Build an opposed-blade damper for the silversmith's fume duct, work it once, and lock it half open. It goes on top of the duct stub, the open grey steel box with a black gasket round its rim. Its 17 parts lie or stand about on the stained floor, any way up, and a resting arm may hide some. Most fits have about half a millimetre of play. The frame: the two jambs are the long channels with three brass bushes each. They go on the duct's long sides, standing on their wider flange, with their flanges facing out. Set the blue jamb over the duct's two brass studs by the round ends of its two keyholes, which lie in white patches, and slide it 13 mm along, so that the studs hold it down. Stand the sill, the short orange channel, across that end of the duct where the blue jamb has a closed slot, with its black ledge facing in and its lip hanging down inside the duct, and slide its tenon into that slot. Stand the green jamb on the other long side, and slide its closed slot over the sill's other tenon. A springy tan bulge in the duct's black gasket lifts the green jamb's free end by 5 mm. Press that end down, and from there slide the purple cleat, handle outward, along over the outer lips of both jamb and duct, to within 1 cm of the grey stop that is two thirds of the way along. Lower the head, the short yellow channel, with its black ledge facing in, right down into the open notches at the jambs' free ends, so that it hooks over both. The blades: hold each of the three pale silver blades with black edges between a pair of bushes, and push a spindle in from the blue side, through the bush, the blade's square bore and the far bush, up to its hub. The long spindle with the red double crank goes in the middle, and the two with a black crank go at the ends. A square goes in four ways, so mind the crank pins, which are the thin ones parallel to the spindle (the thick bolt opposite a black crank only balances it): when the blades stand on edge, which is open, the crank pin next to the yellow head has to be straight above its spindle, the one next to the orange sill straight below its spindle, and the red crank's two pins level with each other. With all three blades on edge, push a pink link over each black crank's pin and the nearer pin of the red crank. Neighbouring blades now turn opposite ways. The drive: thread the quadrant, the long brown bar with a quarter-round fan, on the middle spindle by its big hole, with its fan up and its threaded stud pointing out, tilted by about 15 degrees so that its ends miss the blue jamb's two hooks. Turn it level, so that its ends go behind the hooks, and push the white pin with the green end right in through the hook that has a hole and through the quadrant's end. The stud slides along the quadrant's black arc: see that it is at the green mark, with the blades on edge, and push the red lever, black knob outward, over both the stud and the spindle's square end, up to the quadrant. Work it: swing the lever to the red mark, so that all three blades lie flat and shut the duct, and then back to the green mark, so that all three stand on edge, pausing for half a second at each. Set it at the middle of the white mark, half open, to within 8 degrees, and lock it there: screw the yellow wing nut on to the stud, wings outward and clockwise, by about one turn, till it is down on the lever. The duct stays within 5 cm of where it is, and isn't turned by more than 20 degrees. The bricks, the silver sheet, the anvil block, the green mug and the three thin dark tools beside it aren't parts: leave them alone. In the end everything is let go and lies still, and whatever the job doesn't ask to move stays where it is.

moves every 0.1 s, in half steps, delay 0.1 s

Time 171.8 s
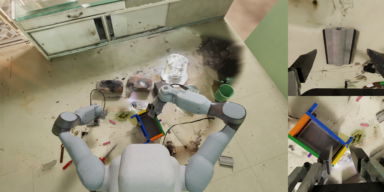C565 R518778340468594489412474539033e618681308 L401861351476597499507500400090e400713305

L488506503496502504500
L492504503
L494500500
hold
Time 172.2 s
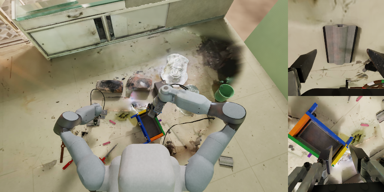C565 R518778340468594489412474539033e618681308 L399862351475597497507499400090e401714306

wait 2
L498516500
L496532502
L496538500
L496532502
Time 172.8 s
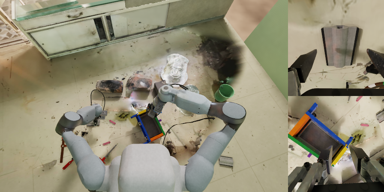C565 R518778340468594489412474539033e618681308 L399867351474597497506498400090e403717307

L498518504
L498516502
L498516504
L498514502
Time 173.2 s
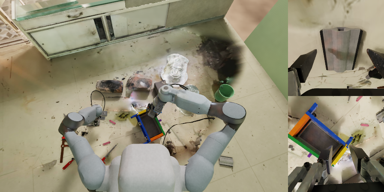C565 R518778340468594489412474539033e618681308 L398871351474597497506498400090e405721307

L500512502
L498514502
L500512502
L500512502
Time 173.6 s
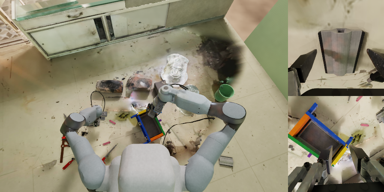C565 R518778340468594489412474539033e618681308 L397873351474597497506498400090e406723307

L500514504
L502510502
L500504502
hold
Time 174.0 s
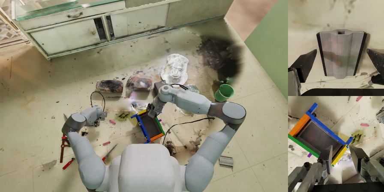C565 R518778340468594489412474539033e618681308 L397875351474597497506498400090e407724307

hold
L504500502
L504500502
hold
L502500502500500502470
L502500500500500502471
L502502500500500500478
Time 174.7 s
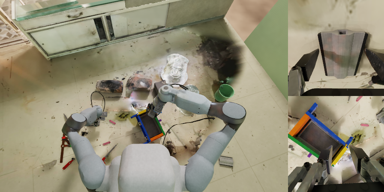C565 R518778340468594489412474539033e618681308 L397875352474596497507499400074e407724307

L498500498500500500486
L498500498500500500486
L498500498500500500486
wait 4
L498490498
L498480500
L498460504
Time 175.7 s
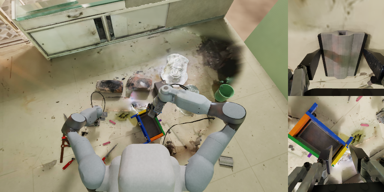C565 R518778340468594489412474539033e618681308 L397873351474596497507499400074e406722306

L500444506
L502434506
L504432506
L504458506
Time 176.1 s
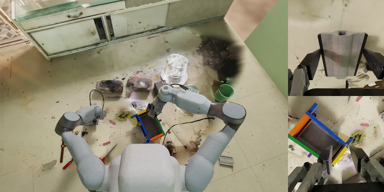C565 R518778340468594489412474539033e618681308 L397862351474596497507499400074e401715306

L504484504
hold
hold
L496498502
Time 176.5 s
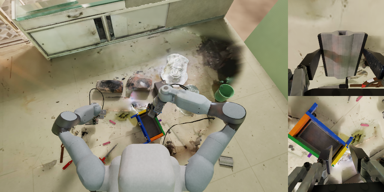C565 R518778340468594489412474539033e618681308 L397860352474596497506499400074e400712306

L498498502
L498498502
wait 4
L501500508502502500490e502500502
L504500524506510500490e502500502
L512500549514520499490e500502500
L526500572522530496490e500502500
L545498589528540494490e500502498
L562492598531548492490e498502498
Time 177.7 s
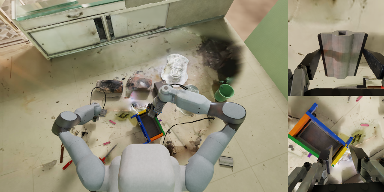C565 R518778340468594489412474539033e618681308 L401859366476596517485514402074e400712305

L588484601535554487490e498502496
L616474597537558483490e498502496
L645462583536562479490e498502496
L671452563536566475490e498502496
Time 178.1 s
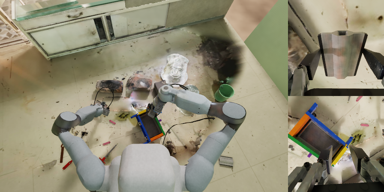C565 R518778340468594489412474539033e618681308 L423854387500588547450541424074e399712305

L691442533534570469490e496502496
L702432498529570466490e496502496
L700424464525568464490e496502496
L695418433521568460490e496502496
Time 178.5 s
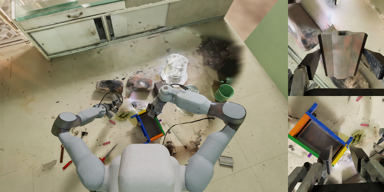C565 R518778340468594489412474539033e618681308 L463840389546570554434568468074e399712304

L679414402515568459490e498504496
L655414382509564461490e496504496
L630416370505558461490e496502496
L606418365501554464490e498502496
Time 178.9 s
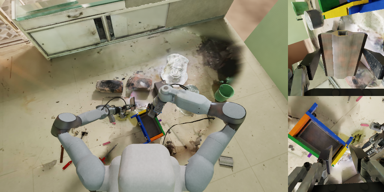C565 R518778340468594489412474539033e618681308 L495823366583548528449586504074e398713304

L578426366498548468490e498502496
L557430379494542472490e496500496
L540440393492536479490e498502496
L528448416495528482490e498502498
